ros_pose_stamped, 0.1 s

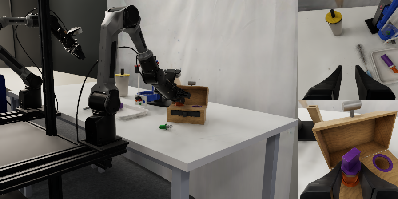R 416 -235 84, 82 16 -55, 19 -98 0, 28. L 245 278 248, 67 -4 -74, -9 -100 -3, 25. Camera -523 -1103 349, 65 73 -20, 75 -66 0
right_pose: {position: {x: 0.4159, y: -0.2354, z: 0.0840}, orientation: {x: -0.876, y: -0.085, z: -0.472, w: 0.045}}
right_gripper: {position: 0.0278}
left_pose: {position: {x: 0.2446, y: 0.2775, z: 0.2478}, orientation: {x: 0.933, y: -0.046, z: 0.358, w: 0.003}}
left_gripper: {position: 0.0250}

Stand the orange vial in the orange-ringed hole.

right_pose: {position: {x: 0.4267, y: -0.2304, z: 0.0834}, orientation: {x: -0.872, y: -0.089, z: -0.478, w: 0.047}}
right_gripper: {position: 0.0000}
left_pose: {position: {x: 0.2446, y: 0.2775, z: 0.2477}, orientation: {x: 0.933, y: -0.047, z: 0.358, w: 0.003}}
left_gripper: {position: 0.0260}
